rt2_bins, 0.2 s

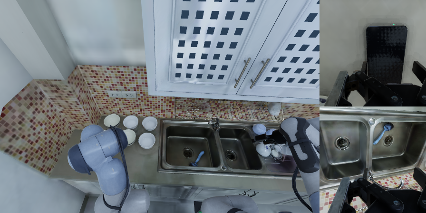R 339 -500 567, 24 33 -91, -8 94 32, 88. L 297 560 215, -4 3 -100, -77 63 5, 88. Camera -105 68 1345, 67 3 -74, 5 -100 0

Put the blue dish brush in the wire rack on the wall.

0 128 128 128 128 128 128 0 139 94 147 124 126 111 88
